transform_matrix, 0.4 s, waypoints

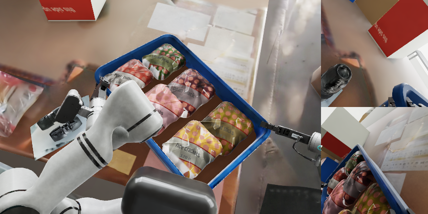R 434 -262 165, 37 79 -49, 39 -61 -69, 25. L 430 301 162, 81 36 -47, 59 -40 70, 23. Camera 1 -2 952, 45 9 -89, 27 -96 3
right matrix: 0.845 0.391 0.365 0.434 -0.060 -0.610 0.790 -0.262 0.532 -0.689 -0.492 0.165; gripper: 0.025
left matrix: -0.060 0.586 0.808 0.430 0.843 -0.404 0.356 0.301 0.535 0.703 -0.469 0.162; gripper: 0.023

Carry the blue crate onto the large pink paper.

right matrix: 0.877 0.365 0.311 0.424 -0.025 -0.613 0.790 -0.263 0.479 -0.701 -0.529 0.162; gripper: 0.036
left matrix: 0.004 0.611 0.792 0.425 0.845 -0.425 0.324 0.300 0.535 0.668 -0.518 0.161; gripper: 0.038
